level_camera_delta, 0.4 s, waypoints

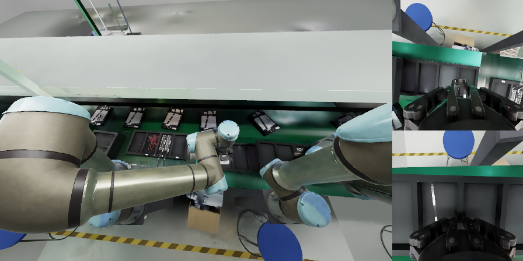R 606 789 215, -1 100 0, -99 -1 12, 15. L 98 693 214, -1 100 0, -100 -1 -3, 32. Camera 916, -4 87 49, 100 5 0

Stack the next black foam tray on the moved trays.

R361500517500497499485 L359484533500500500468
